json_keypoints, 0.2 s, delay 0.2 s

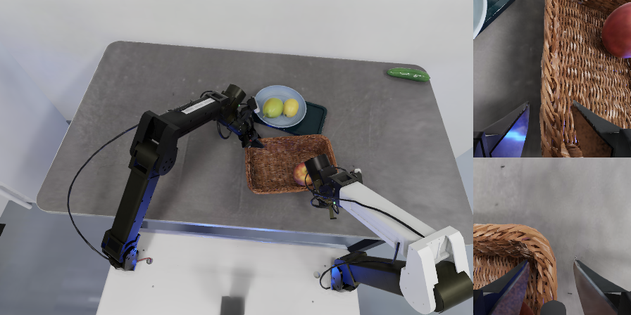R 259 -273 47, 41 -32 -86, -91 -16 -38, 38. L 400 -52 52, -13 -72 -68, -91 -18 37, 37. Camera -91 1 848, 47 2 -88, 9 -100 2
{"right": {"points": [210.0, -235.3, 150.0, 285.8, -268.7, 58.4, 232.6, -278.0, 36.4]}, "left": {"points": [415.2, 35.2, 133.8, 374.1, -57.1, 62.9, 426.2, -46.5, 41.9]}}

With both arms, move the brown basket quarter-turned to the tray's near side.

{"right": {"points": [196.4, -234.8, 173.0, 273.5, -267.6, 81.6, 216.6, -277.3, 58.3]}, "left": {"points": [421.2, 42.1, 150.5, 374.5, -50.8, 83.2, 430.3, -41.3, 59.4]}}
